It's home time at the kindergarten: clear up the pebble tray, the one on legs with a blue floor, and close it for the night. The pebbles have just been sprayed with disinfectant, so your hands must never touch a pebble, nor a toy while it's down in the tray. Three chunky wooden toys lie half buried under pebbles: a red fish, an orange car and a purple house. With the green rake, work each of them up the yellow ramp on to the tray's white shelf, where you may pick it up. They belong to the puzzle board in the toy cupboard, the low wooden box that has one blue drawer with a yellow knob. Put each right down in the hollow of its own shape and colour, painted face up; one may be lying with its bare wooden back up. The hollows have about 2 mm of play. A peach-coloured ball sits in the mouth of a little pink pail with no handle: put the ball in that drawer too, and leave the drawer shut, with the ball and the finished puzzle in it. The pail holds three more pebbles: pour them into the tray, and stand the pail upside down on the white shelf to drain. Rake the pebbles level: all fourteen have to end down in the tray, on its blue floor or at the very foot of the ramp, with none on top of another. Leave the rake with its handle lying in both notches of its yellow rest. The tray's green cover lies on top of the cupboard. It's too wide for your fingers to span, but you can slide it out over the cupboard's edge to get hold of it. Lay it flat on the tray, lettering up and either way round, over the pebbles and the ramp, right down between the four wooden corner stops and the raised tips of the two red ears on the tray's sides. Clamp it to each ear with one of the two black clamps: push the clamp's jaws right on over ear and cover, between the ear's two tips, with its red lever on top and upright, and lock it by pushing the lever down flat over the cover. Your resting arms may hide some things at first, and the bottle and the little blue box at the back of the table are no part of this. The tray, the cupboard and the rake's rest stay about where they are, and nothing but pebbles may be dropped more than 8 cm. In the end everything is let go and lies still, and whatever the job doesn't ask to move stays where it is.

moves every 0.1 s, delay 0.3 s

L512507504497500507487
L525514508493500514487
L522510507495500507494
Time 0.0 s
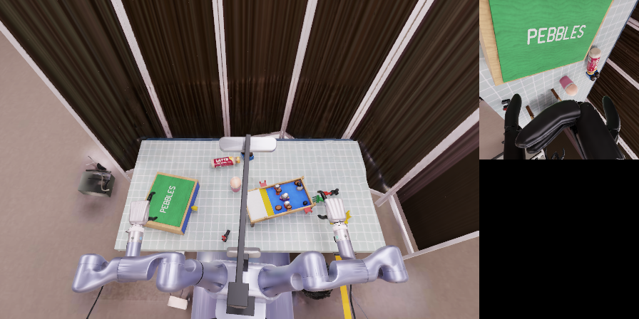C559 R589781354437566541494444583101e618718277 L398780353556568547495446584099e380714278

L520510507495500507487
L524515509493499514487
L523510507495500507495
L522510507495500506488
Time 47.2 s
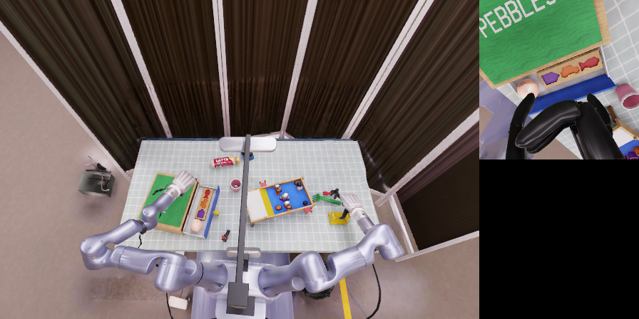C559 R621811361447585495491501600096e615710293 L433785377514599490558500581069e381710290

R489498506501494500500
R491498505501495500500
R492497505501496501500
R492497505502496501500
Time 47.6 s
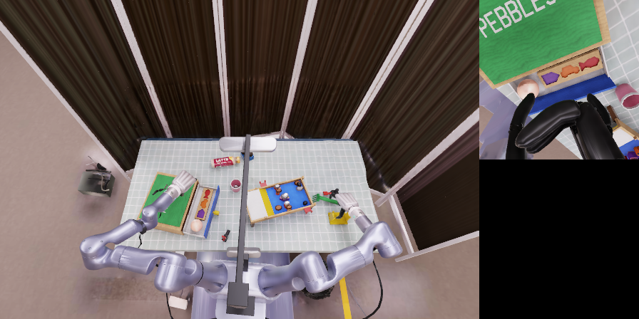C559 R617811361448585490483501599096e614711295 L433785377514599490558500581069e381710290

R492498505502495500500
R493498505501496500500
R496497504
R498496504
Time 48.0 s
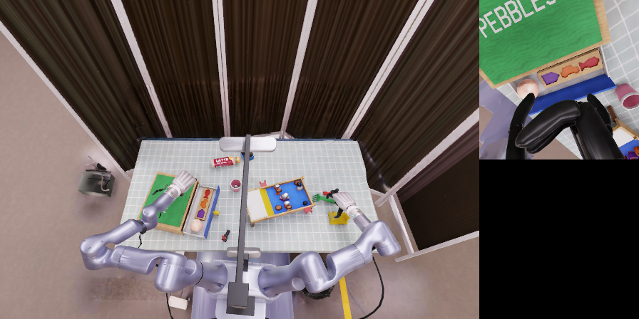C559 R614812362448585488478501598096e614712296 L433785377514599490558500581069e381710290

R499496503
R499496503
R499496503
R500496504
R500496504
R499496503
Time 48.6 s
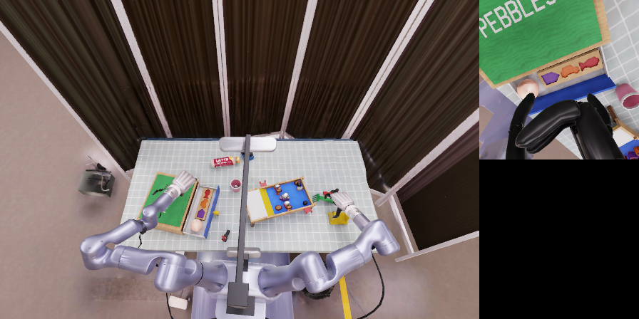C559 R613812362448584486476501597096e613712297 L433785377514599490558500581069e381710290

R499496503
R500496504
R500496504
R500496504
R500496504
R500496504
R500496504
R500496503
R500496503
R500497503
R500497503
R500497503
R499497503
R499497502
R500497502
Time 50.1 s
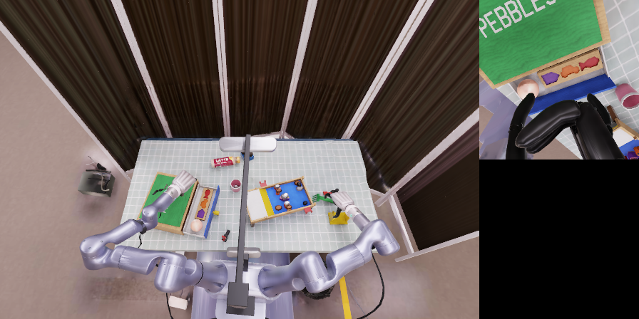C559 R613812362448585486475501597096e613712297 L433785377514599490558500581069e381710290

R500497502
R500497503
R500500503
R500503503
R500505502
R500505502
R500505502
R499505502
R499505501
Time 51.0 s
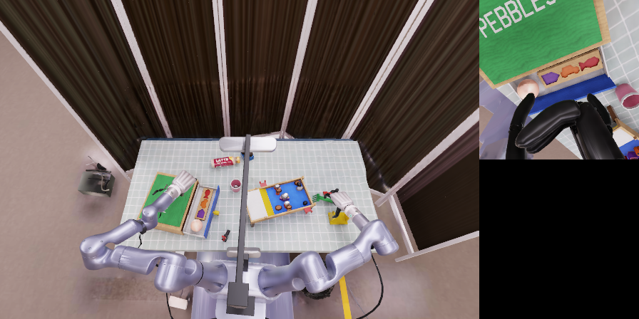C559 R613814363449585486475501597096e613714297 L433785377514599490558500581069e381710290

R500505501
R500500500
R500500500
hold
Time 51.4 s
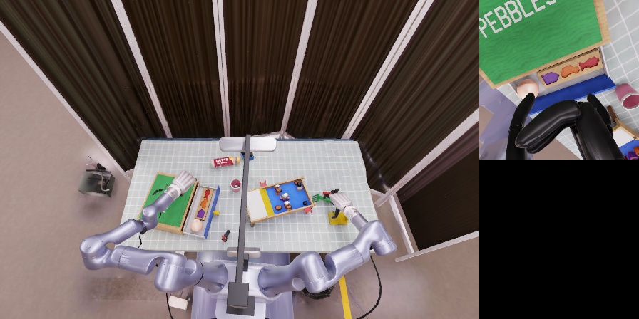C559 R612816363448585486475500597096e613716297 L433785377514599490558500581069e381710290

hold
R501499502
R501500502
R500502501
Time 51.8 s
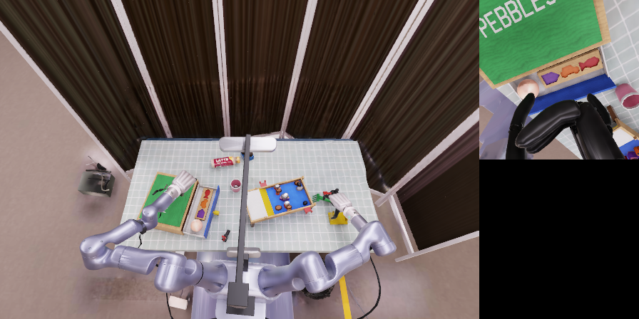C559 R612817362448585486475500597096e613717297 L433785377514599490558500581069e381710290

hold
hold
hold
hold
R500502501
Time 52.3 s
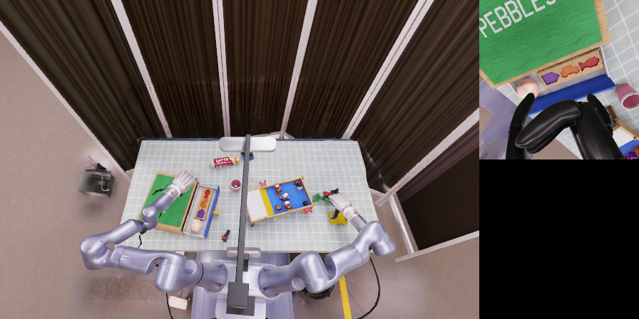C559 R612818362448585486475500597096e613718297 L433785377514599490558500581069e381710290

R500505501
R501507501
R501507501
R500500500
R500500500
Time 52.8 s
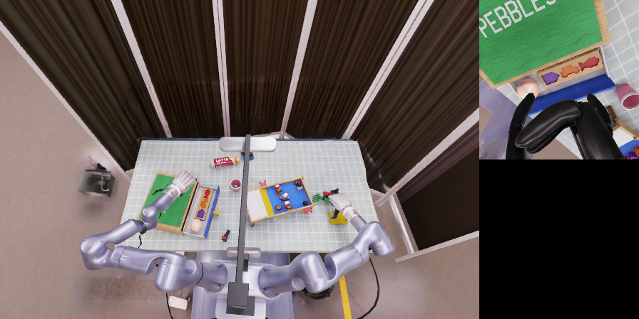C559 R612819363448585487475500597096e613719297 L433785377514599490558500581069e381710290

hold
hold
hold
R500502500
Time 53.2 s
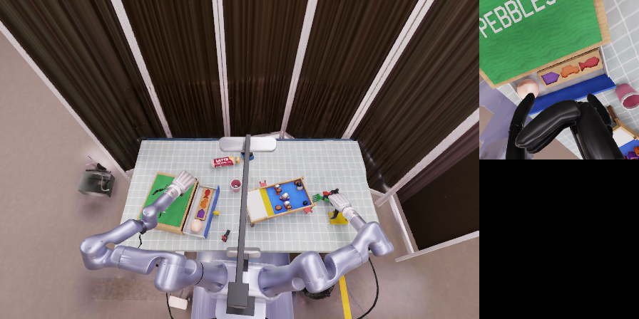C559 R612820363448585487475500597096e613720297 L433785377514599490558500581069e381710290

R500504500
R500503500
hold
hold
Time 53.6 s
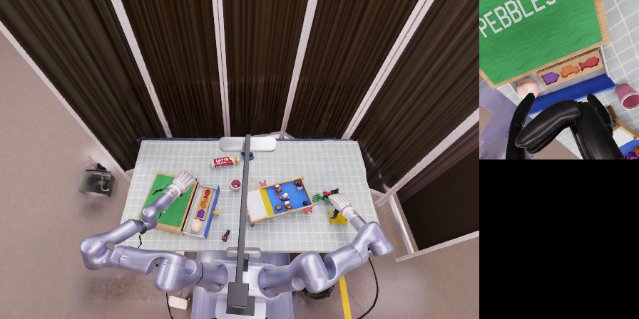C559 R612820363448585487475500597096e613721297 L433785377514599490558500581069e381710290

hold
R500503499
R500506499
R500507500
R500507499
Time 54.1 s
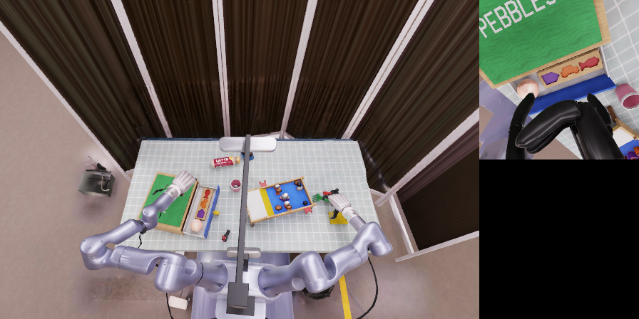C559 R612821363448585487475500597096e613722298 L433785377514599490558500581069e381710290

R500507499
R500500500
R500500500
hold
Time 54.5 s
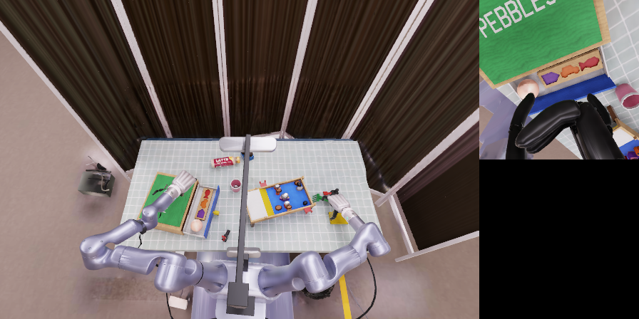C559 R613823363448585487475500597096e612724298 L433785377514599490558500581069e381710290

hold
hold
R500502500
R500503500
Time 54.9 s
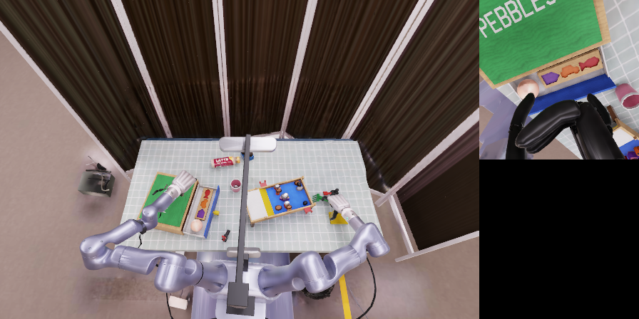C559 R613824363448585487475500597096e612725298 L433785377514599490558500581069e381710290

R500503500
hold
hold
hold
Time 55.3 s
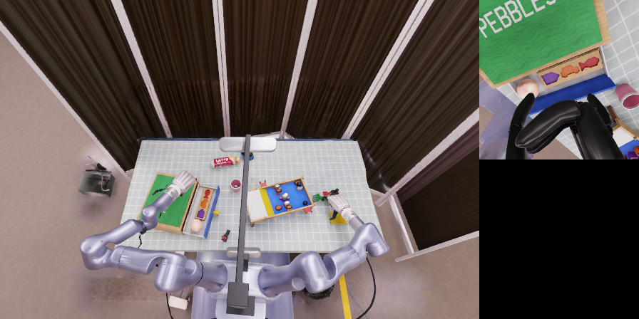C559 R613824364448585487475500597096e612725298 L433785377514599490558500581069e381710290

hold
R500479499
R500457499
R507455507502502496500
R512467513503504492500
R514485520503507489500
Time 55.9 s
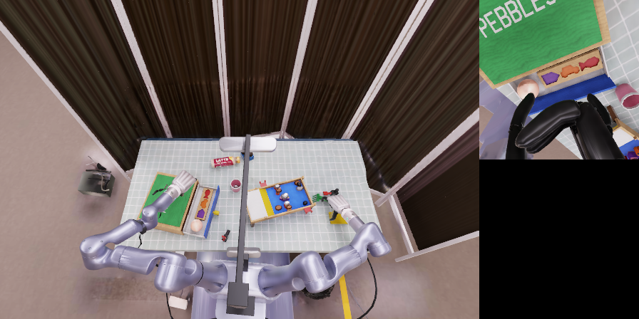C559 R612820362448584486475501597096e613722297 L433785377514599490558500581069e381710290

R515495526504508487500
R507500519502506492500
R502501516501504496500
R502501517501502495500
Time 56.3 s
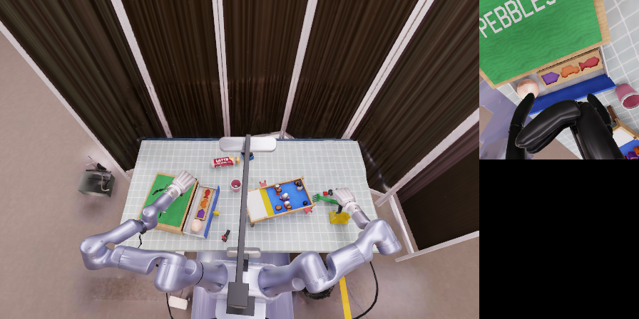C559 R618810368461592492481500598096e613710297 L433785377514599490558500581069e381710290

R501500517501502496500
R501500514501502497500
R501501512501501497500
R500500510501501498500
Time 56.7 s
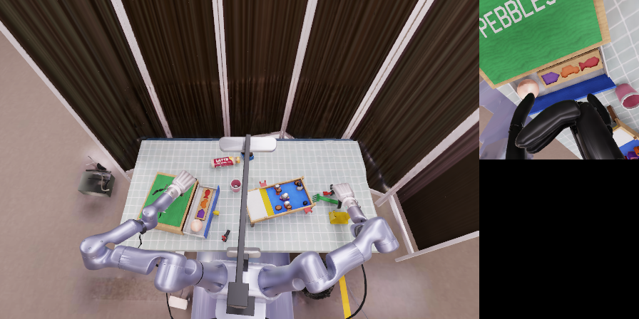C559 R621810375469595496486500599096e613711299 L433785377514599490558500581069e381710290

R500500509500501498500
R500500509
R499500509501501498500
R500500508
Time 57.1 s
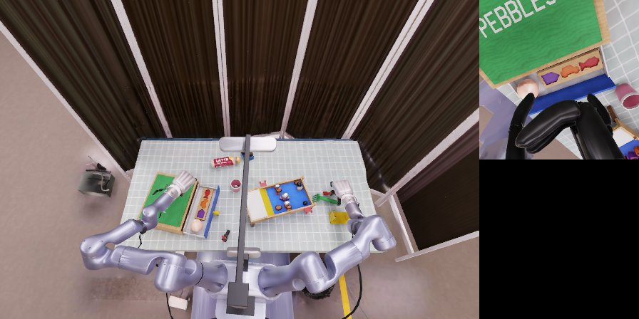C559 R622811378473596497487500599096e612712301 L433785377514599490558500581069e381710290

R497500505
R498499502
R499499501
R499499501
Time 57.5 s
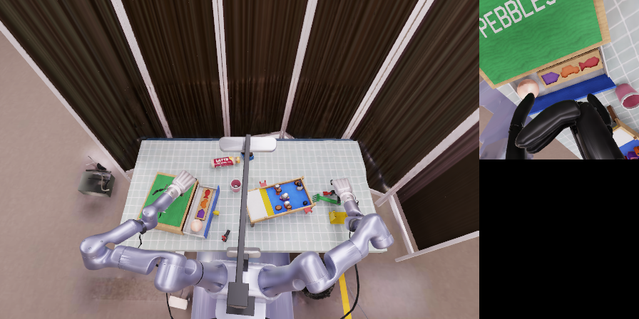C559 R622811381476597498489500599096e611713302 L433785377514599490558500581069e381710290

R499499501
R499499501
R499499501
R499499501
R499499501
R499499502
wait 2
R499502501
R499505501
R499507500
R500507500
R500507500
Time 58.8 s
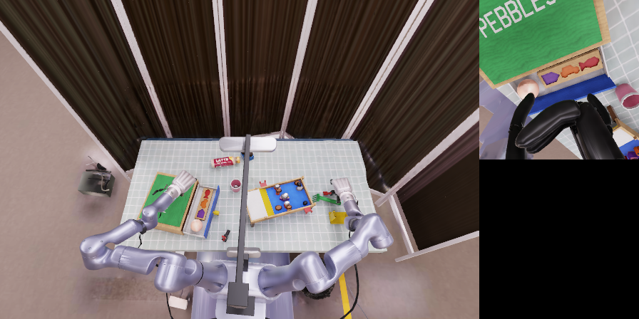C559 R622811382476597498489499599096e611713302 L433785377514599490558500581069e381710290

R500508499
R500508499
R500508499
R500507499
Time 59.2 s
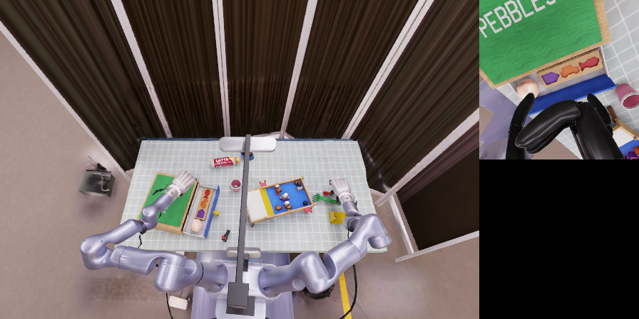C559 R622814382476597498488499599096e611716303 L433785377514599490558500581069e381710290

R500507499
R500508499
R500508499
R500508499
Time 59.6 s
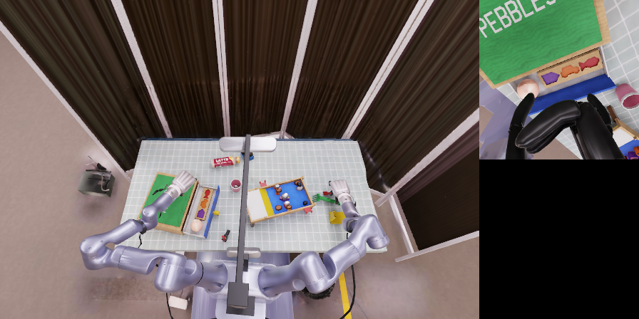C559 R622817382476597498488499599096e610719303 L433785377514599490558500581069e381710290

R500507499
R500508499
R500508499
R500508499
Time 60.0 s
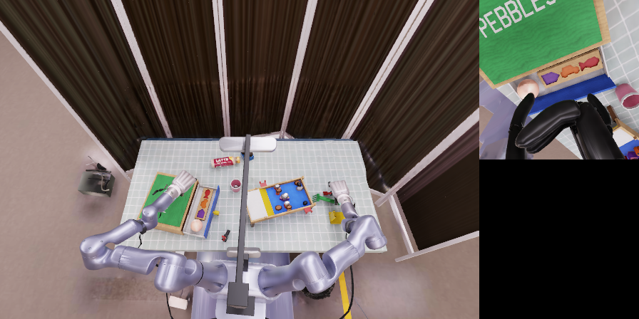C559 R622820382476597498488499599096e610721304 L433785377514599490558500581069e381710290

R500507499
R500507499
R500508499
R499508499
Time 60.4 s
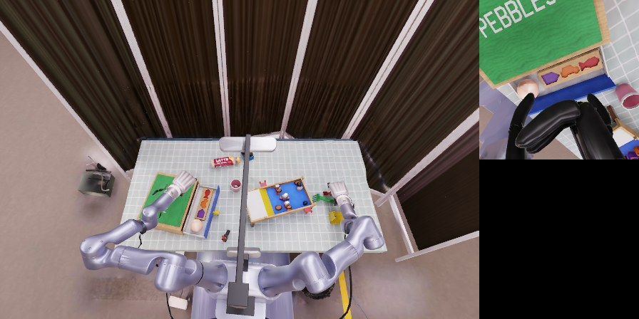C559 R622822382476597498489499599096e609724304 L433785377514599490558500581069e381710290

R499508499
R500507499
R500508499
R500508499
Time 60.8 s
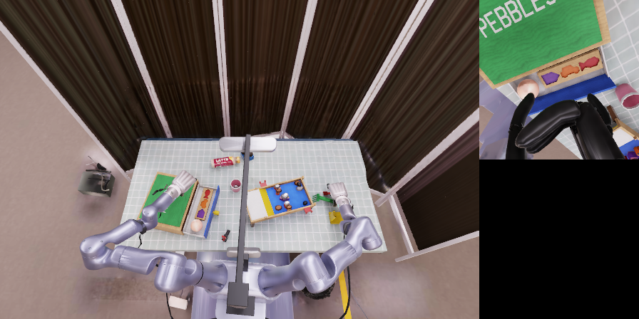C559 R622825382476597498489499599096e609727304 L433785377514599490558500581069e381710290

R500508499
R500507499
R500507499
R499508499
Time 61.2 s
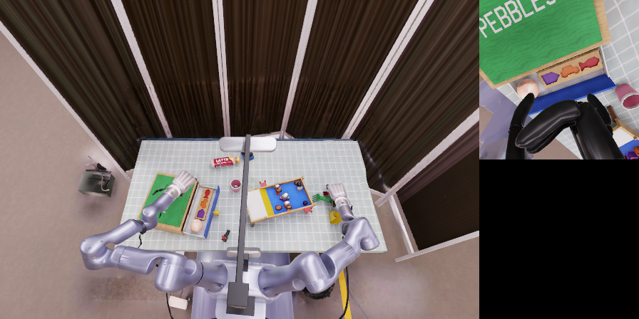C559 R622828382476597498489499599096e608730304 L433785377514599490558500581069e381710290

R500508499
R499508499
R500508499
R499505499
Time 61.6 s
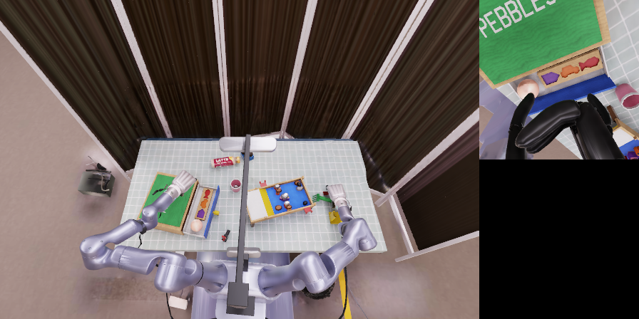C559 R622831382476597498489499599096e607732304 L433785377514599490558500581069e381710290

R500500500
R500500500
hold
hold
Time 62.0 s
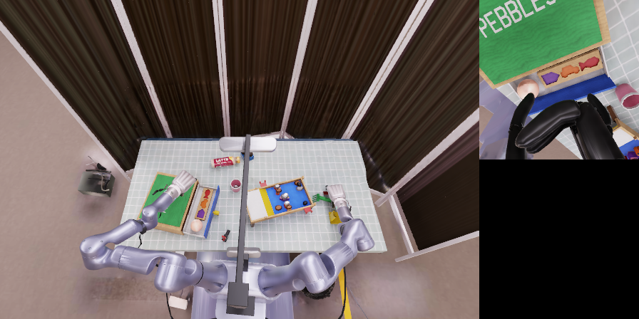C559 R622832383476597499489498599096e606735305 L433785377514599490558500581069e381710290

hold
R500502500
R500504500
R499503499
R499502499
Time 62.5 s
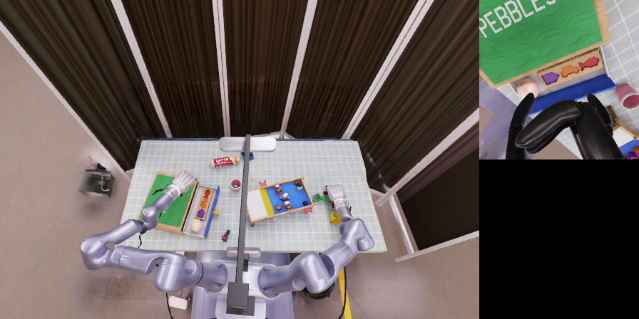C559 R622832382476597498489499599096e606735305 L433785377514599490558500581069e381710290

hold
hold
hold
hold
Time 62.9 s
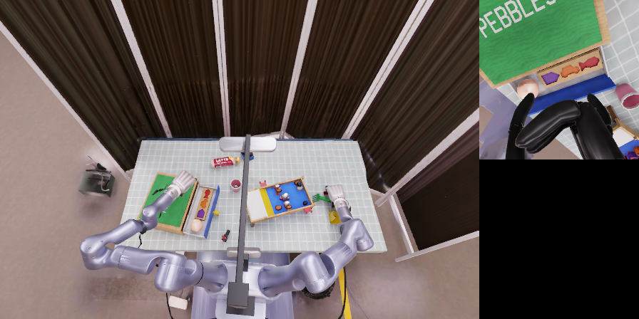C559 R622833382476597498489499599096e606735305 L433785377514599490558500581069e381710290

R499500500501500500460
R500500500501500500460
R500500500501500500466
R500500500500500500484
R500500500500500500494
hold
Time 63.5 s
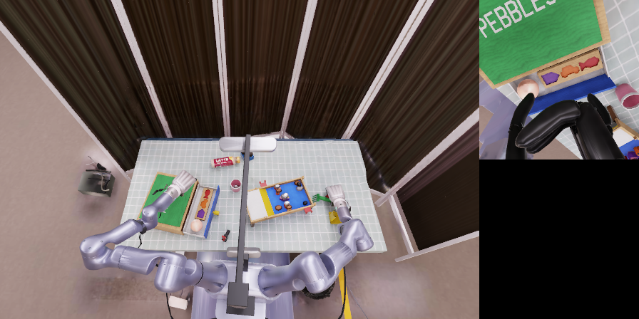C559 R622833382476597498488499599049e606736305 L433785377514599490558500581069e381710290

hold
hold
hold
R501499500500500500486
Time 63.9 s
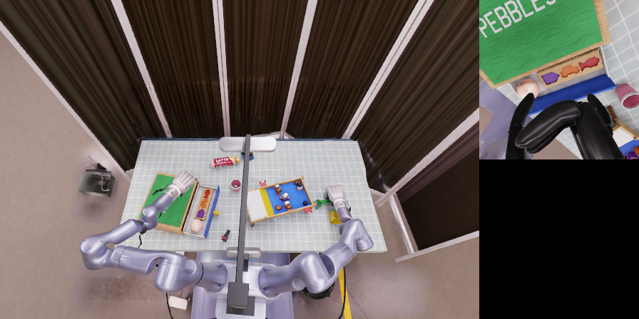C559 R622833382476597498488499599036e606736305 L433785377514599490558500581070e381710290

R501500500500500500486
hold
hold
hold
hold
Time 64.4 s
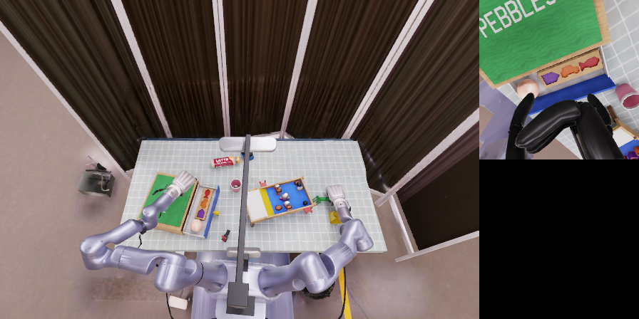C559 R622833382476597499488499599023e606736305 L433785377514599490558500581070e381710290

R499500500500500500479
R499500500500500500479
R500500500500500500489
R500499500500500500489
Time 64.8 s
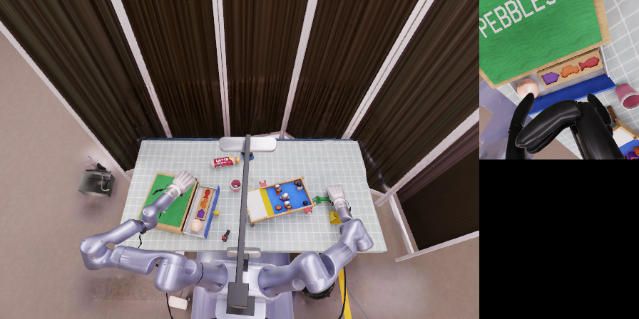C559 R622833382476597499488499599019e606736305 L433785377514599490558500581070e381710290

R500499500500500500489
hold
hold
hold
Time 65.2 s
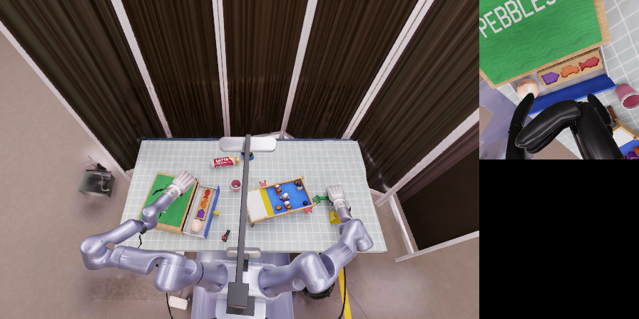C559 R622833382476597498488499599015e606735305 L433785377514599490558500581070e381710290

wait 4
R500481500
R500462500
R502449502
R502449502
R498450502498500500490
R496449503497500498490
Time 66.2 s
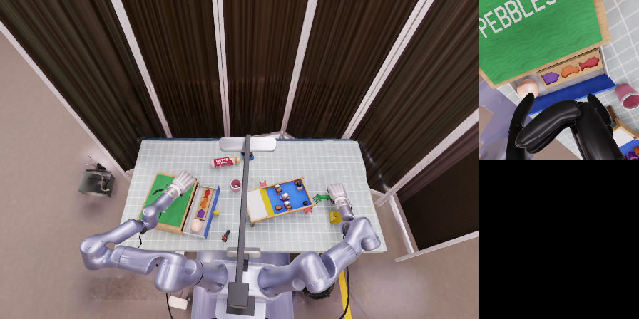C559 R621824382476597498488499599015e609726304 L433785377514599490558500581070e381710290

R490447507493498497490
R484446508489497497490
R479446509488496495490
R476450508488495495490
